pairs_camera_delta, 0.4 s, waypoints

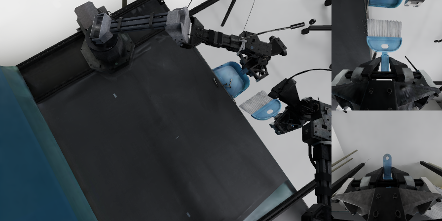R 368 -183 890, 10 11 99, 53 84 -15, 22. L 419 28 711, 3 12 99, 81 -59 4, 24. Camera 792, 0 -18 -98

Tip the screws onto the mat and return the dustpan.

R: position x=-1 y=+10 z=-8 rotation rx=+0.3 ry=+0.2 rz=+1.1 grip=-22 | L: position x=-6 y=+7 z=+9 rotation rx=-0.8 ry=-0.4 rz=+0.7 grip=-24
